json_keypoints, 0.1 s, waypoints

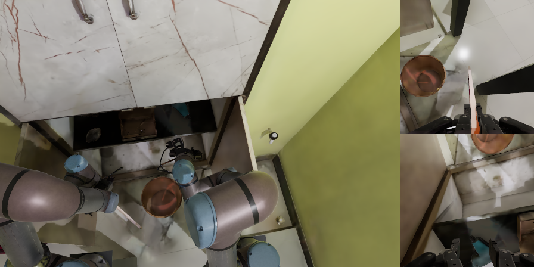R 474 -93 975, 57 -10 -82, 17 99 0, 44. L 306 283 846, -28 -17 -95, -89 41 19, 9. Camera 52 -32 2183, 38 -10 -92, -9 -99 7
{"right": {"points": [406.4, -81.0, 1073.5, 469.0, -124.5, 975.6, 479.8, -61.8, 975.3]}, "left": {"points": [339.1, 302.7, 959.4, 293.2, 288.4, 848.5, 319.0, 276.6, 843.1]}}

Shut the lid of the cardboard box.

{"right": {"points": [406.3, -81.2, 1073.5, 468.7, -124.9, 975.4, 479.3, -61.8, 975.0]}, "left": {"points": [359.7, 322.2, 902.7, 309.8, 289.6, 798.0, 328.5, 284.3, 792.7]}}
